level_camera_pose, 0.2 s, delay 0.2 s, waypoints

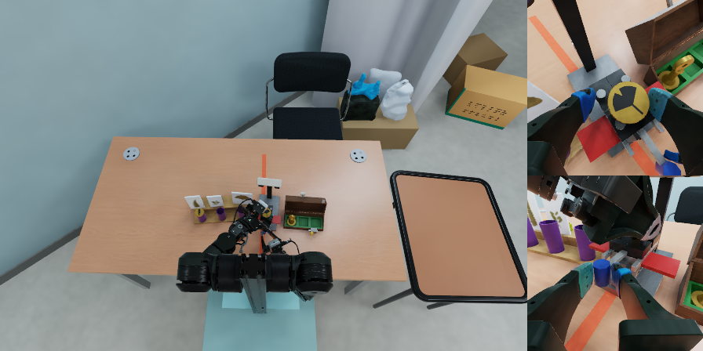R -10 1236 434, -44 -1 90, 90 0 44, 18. L -5 1205 516, 53 54 65, 76 4 -65, 54. Camera 1311, -1 87 50, 100 1 0
R498809358456499590590500544018 L499801379553554565576504435054

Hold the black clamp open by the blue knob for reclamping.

R498809359455499589589501545034 L499801379553553566576504435055
